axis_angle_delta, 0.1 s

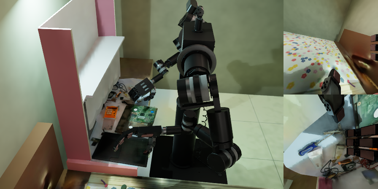R 383 -299 29, -6 55 -84, 99 -8 -13, 62, tips -25 91 163, -20 150 176, -26 177 156, -23 197 129. L 274 492 222, 54 2 -84, -54 -76 -36, 122, tips -34 -91 164, 70 -223 214, 66 -250 188, 62 -267 155. Camera 117 1550 1361, 12 -82 -56, -99 -14 0

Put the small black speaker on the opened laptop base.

right position: -1.1 -0.1 0.0; rotation: -1.00 -0.04 -0.04 0.4; gripper: 6.1; thumb: 0.0 0.0 0.0; index: 0.0 -0.1 0.0; middle: 0.0 0.1 0.0; ring: 0.1 0.1 0.0
left thumb: 0.0 0.0 0.0; middle: 0.0 0.0 0.0; ring: 0.0 0.0 0.0
